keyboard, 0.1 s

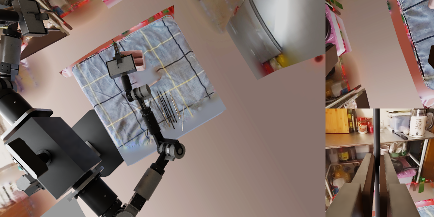R -257 1100 376, -30 14 95, 95 1 30, 4. L -520 972 453, 39 87 30, 21 24 -95, 74. Camera 1387, 0 100 4, 100 0 0

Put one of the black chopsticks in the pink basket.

R> f17 k1 x4
